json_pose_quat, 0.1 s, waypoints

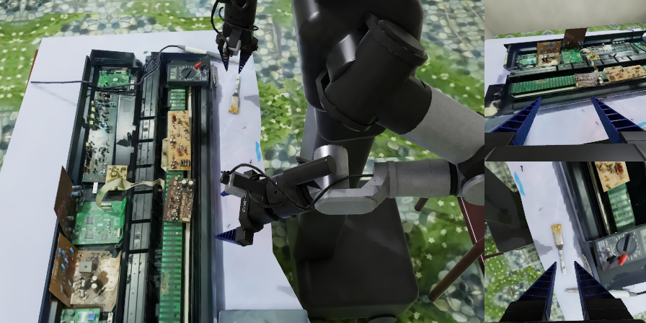R 186 -347 93, 13 30 -94, 96 -28 4, 37. L 236 210 206, 79 -14 -60, -16 -99 2, 103. Camera 219 749 1183, -3 -57 -82, -100 6 0
{"right": {"position": [0.186, -0.347, 0.093], "rotation": [0.083, -0.787, -0.594, -0.144], "gripper": 0.037}, "left": {"position": [0.236, 0.210, 0.206], "rotation": [0.047, 0.891, -0.068, 0.447], "gripper": 0.103}}

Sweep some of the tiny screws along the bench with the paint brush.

{"right": {"position": [0.177, -0.366, 0.071], "rotation": [0.083, -0.750, -0.649, -0.096], "gripper": 0.036}}
